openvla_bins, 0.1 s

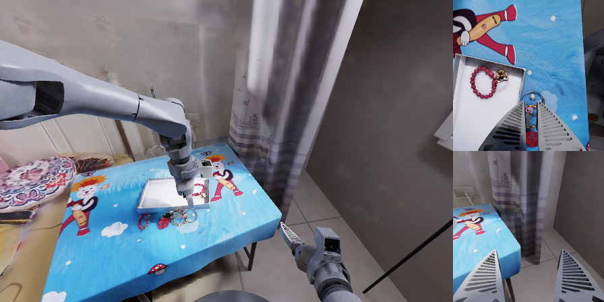R 251 258 609, 12 -14 98, 99 8 -11, 119. L -140 209 721, 0 78 63, 29 60 -74, 22. Base. Camera 670, 0 -81 -59

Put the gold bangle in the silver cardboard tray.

128 128 128 128 128 128 253 128 133 122 125 119 121 50 128 128 128
